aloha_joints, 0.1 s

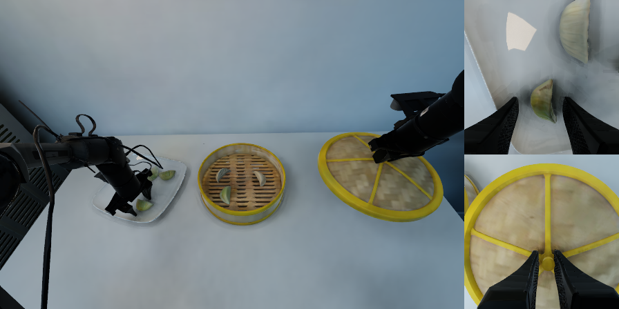R joints -6 85 -70 4 61 -13, 333 -316 194, 31 4 -95, 10 -100 -1, 18. L joints 2 108 -61 -3 46 -58, 325 303 27, -1 1 -100, 89 -46 -1, 52. Camera 17 15 549, 69 3 -73, -1 -100 -4
[0.043, 1.889, -1.058, -0.058, 0.808, -1.020, 0.52, -0.113, 1.483, -1.213, 0.071, 1.067, -0.233, 0.18]

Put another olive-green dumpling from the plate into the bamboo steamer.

[0.049, 1.923, -1.047, -0.073, 0.765, -1.020, 0.48, -0.113, 1.483, -1.213, 0.071, 1.067, -0.233, 0.00]
